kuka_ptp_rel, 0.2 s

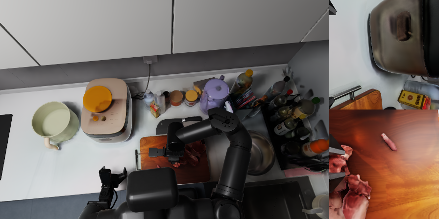R joints 85 -155 -57 -119 -100 59 -20, 271 -96 105, 0 0 -100, 99 -11 0, 27. L joints 58 9 3 -142 4 27 -3, 256 229 110, 81 -12 -57, -15 -99 -1, 107. Camera 65 -45 1342, 38 -3 -93, -10 -99 -1

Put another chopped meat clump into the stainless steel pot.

R: PTP_REL {A1 -0.38, A2 0.29, A3 0.00, A4 -0.37, A5 -0.11, A6 0.06, A7 0.01}
R: GRIP(25.1)
